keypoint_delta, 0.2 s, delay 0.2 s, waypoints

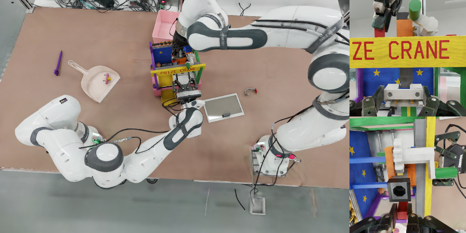R -1 783 583, -28 96 -3, 14 1 -99, 16. L 49 906 557, -17 -12 98, 99 0 17, 60. Camera 1090, 1 95 32, 100 -1 0

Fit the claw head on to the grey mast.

R500502496505501481501500513 L502500509462500493540500506
